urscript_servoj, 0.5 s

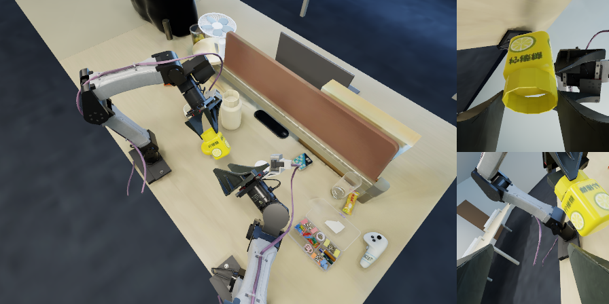R joints 30 62 24 61 -57 68, 143 -41 300, 0 98 22, 67 16 -73, 86. L joints -16 72 73 -69 44 -64, 187 109 275, 7 -74 -67, 60 -50 62, 58. Camera -23 -273 877, 30 41 -86, 79 -61 -1
servoj([0.5295, 1.0811, 0.4246, 1.0697, -1.0018, 1.1921]) # right
rq_move(2) # right
servoj([-0.2856, 1.2636, 1.2828, -1.2035, 0.7618, -1.1225]) # left
rq_move(85) # left

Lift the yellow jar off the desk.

servoj([0.5435, 1.0896, 0.4548, 1.0941, -0.9747, 1.1962]) # right
rq_move(0) # right
servoj([-0.2590, 1.1187, 1.1809, -1.0212, 1.1155, -1.2364]) # left
rq_move(206) # left
